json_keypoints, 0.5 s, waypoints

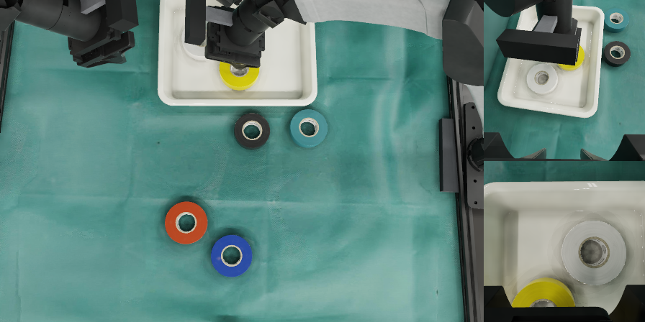R 184 -14 27, -1 40 -92, 100 2 0, 42. L 135 184 156, 13 -57 -81, -99 -16 -5, 41. Camera -155 8 797, 17 -3 -98, 1 -100 4
{"right": {"points": [185.0, -61.6, 137.6, 152.7, -14.7, 27.6, 214.8, -13.7, 27.3]}, "left": {"points": [119.5, 251.9, 253.4, 105.0, 179.3, 154.1, 164.9, 188.8, 157.0]}}

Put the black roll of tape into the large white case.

{"right": {"points": [160.0, -70.5, 203.3, 130.2, -16.5, 96.0, 191.2, -14.6, 97.3]}, "left": {"points": [119.6, 251.8, 253.4, 104.6, 179.1, 154.2, 165.5, 188.7, 157.2]}}
